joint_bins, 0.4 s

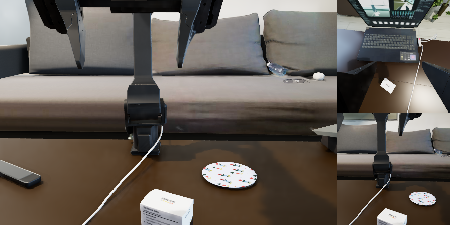R joints 4 72 71 -47 -1 -1, 344 27 240, 68 6 -73, 10 -99 1, 86. Camera 606 67 259, -96 -2 -27, -2 100 -1

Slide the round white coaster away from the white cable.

193 156 102 97 138 102 255
